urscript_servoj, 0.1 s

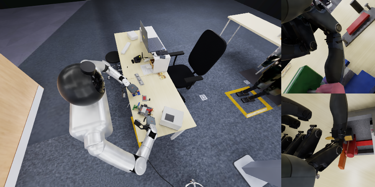R joints -42 -34 67 -82 30 26 -29, 322 -159 71, -31 13 -94, 40 92 0, 38, tips 22 90 51, 6 152 133, -22 87 78, -43 102 82, -63 120 75. L joints -31 42 -68 -91 -63 -14 -9, 332 237 28, 23 18 -96, -51 86 3, 10, tips 21 -61 64, 13 -124 130, -18 -101 59, -38 -117 63, -56 -130 67. Camera 177 -462 1081, 19 52 -83, 94 -34 0
servoj([-0.7370, -0.5915, 1.1771, -1.4356, 0.5272, 0.4504, -0.5034]) # right
rq_move(160) # right
set_thumb([0.022, 0.090, 0.051]) # right
set_index([0.006, 0.152, 0.133]) # right
set_middle([-0.022, 0.087, 0.078]) # right
set_ring([-0.043, 0.102, 0.082]) # right
set_little([-0.063, 0.120, 0.075]) # right
servoj([-0.5383, 0.7252, -1.1860, -1.5852, -1.0942, -0.2504, -0.1563]) # left
rq_move(229) # left
set_thumb([0.021, -0.061, 0.064]) # left
set_index([0.013, -0.124, 0.130]) # left
set_middle([-0.018, -0.101, 0.059]) # left
set_ring([-0.038, -0.117, 0.063]) # left
set_little([-0.056, -0.130, 0.067]) # left

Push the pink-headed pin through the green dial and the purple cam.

rq_move(156) # right
set_thumb([0.022, 0.090, 0.050]) # right
set_index([0.006, 0.152, 0.132]) # right
servoj([-0.5439, 0.7247, -1.1821, -1.5744, -1.0891, -0.2449, -0.1655]) # left
rq_move(255) # left
set_thumb([0.020, -0.060, 0.064]) # left
